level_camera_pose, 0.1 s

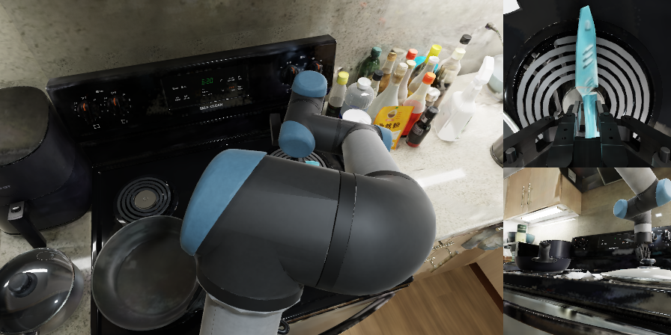R 131 750 574, 0 100 1, -5 -1 100, 17. Camera 847, 1 80 59, 100 -1 0
R533688393500600501495499600017

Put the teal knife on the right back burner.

R532689393499600500495500600045
